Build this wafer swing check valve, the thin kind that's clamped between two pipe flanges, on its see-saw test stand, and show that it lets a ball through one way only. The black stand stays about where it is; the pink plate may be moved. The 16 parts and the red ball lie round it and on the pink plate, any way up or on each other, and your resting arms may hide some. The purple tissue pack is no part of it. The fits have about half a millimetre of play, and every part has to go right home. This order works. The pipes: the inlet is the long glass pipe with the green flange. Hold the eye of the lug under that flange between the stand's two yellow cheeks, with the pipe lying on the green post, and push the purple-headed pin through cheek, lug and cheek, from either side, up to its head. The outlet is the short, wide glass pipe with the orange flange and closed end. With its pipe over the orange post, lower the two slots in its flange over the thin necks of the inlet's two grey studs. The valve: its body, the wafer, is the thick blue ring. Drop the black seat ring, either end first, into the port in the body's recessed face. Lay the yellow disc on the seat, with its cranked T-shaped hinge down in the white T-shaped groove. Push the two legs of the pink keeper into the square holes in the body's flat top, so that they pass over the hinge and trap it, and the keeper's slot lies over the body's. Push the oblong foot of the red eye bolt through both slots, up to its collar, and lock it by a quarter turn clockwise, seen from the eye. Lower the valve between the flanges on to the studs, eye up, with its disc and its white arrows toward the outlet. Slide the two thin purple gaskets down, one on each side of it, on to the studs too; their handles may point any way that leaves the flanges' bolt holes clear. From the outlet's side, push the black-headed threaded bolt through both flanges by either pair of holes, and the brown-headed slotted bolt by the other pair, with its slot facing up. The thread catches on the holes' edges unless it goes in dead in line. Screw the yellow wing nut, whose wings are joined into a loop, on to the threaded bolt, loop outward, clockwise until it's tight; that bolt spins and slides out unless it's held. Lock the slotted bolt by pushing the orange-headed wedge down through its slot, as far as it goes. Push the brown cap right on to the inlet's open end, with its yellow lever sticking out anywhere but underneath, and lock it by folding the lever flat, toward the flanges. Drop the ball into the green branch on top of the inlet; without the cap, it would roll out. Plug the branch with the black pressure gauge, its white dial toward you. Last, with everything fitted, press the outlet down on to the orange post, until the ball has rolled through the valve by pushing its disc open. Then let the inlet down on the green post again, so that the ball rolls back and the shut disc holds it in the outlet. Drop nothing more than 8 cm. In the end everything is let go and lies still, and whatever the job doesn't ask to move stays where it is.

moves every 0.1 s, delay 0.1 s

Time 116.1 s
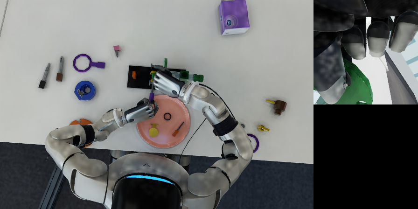C583 R504692296501568574599507493008e556671239 L492717279542571557590459484015e430677244

L501498502
L502498503
L503498503
L503499503
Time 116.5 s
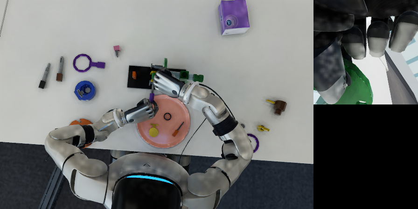C583 R504692296501568574599507492008e556671239 L493716278542571556590459485015e430677244

L502500504
L502501504
L501502503
L501502503e503499506
